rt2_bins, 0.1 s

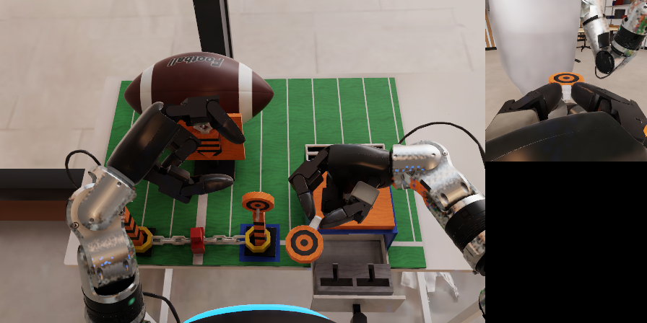R 245 -73 206, -84 54 -2, 54 84 -1, 8, tips -11 78 125, -11 95 123, -48 44 59. L 284 26 303, -12 -91 -39, 81 -32 49, 36, tips 10 64 125, 11 108 131, 47 44 55. Camera 3 -6 757, 52 3 -85, -3 -100 -5

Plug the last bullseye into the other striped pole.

0 130 130 131 132 142 125 255 128 128 128 128 128 128 128 128 128 128 128 128 128 128 128 145 128 128 128 128 128 128 128 128 128
